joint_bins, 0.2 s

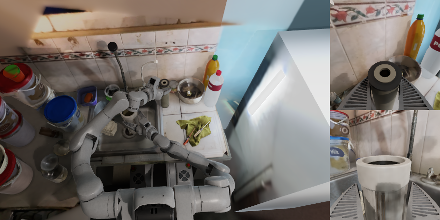R joints -63 -27 -61 -97 34 -5 -15, 590 172 61, 74 65 -18, 66 -75 0, 119. L joints 25 32 49 -104 -91 57 39, 681 -69 241, 68 -47 -57, -58 -82 -1, 68. Camera -94 -47 1230, 52 -1 -85, -6 -100 -2

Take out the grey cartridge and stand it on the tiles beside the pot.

127 126 128 125 128 127 127 254 128 122 130 129 128 126 133 111
